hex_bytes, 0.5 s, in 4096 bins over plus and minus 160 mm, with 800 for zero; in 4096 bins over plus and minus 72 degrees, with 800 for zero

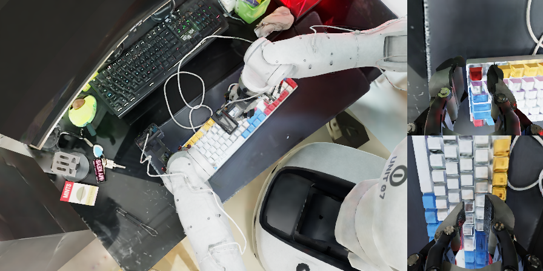R 82 1072 275, -30 90 -32, -73 0 69, 23. L -74 1074 162, -18 93 31, 72 -9 69, 26. Camera 1120, 0 98 20, 100 0 0

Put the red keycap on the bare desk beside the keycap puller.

8067FD7FD8008047FFD007FC7FE802800800800C7C
